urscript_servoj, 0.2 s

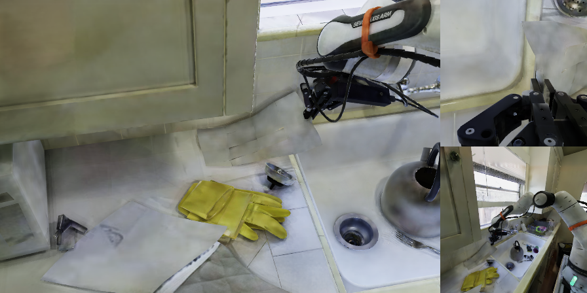R joints 7 41 7 -96 23 145 -10, 694 212 103, 10 34 -93, -7 94 34, 9. Camera -137 537 937, 67 -9 -74, -14 -99 0
servoj([0.1228, 0.7161, 0.1235, -1.6721, 0.4003, 2.5331, -0.1725])
rq_move(230)

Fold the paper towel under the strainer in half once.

servoj([0.1142, 0.6992, 0.1321, -1.6950, 0.4137, 2.5459, -0.1828])
rq_move(255)
